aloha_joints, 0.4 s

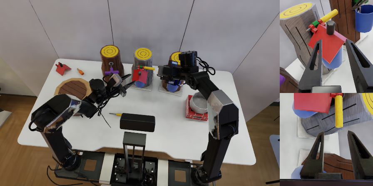R joints 22 111 -97 23 29 -67, 410 -74 222, 48 70 -53, 77 -6 63, 36. L joints -31 101 -36 -66 -15 14, 356 64 207, 69 -72 -1, -70 -67 -25, 36. Camera -154 -17 865, 55 4 -83, 10 -99 3
[-0.547, 1.757, -0.621, -1.147, -0.269, 0.240, 0.37, 0.390, 1.939, -1.695, 0.395, 0.498, -1.167, 0.37]

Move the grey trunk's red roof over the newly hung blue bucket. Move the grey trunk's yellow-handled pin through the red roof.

[-0.546, 1.757, -0.623, -1.147, -0.269, 0.239, 0.38, 0.387, 1.965, -1.762, 0.428, 0.511, -1.186, 0.36]
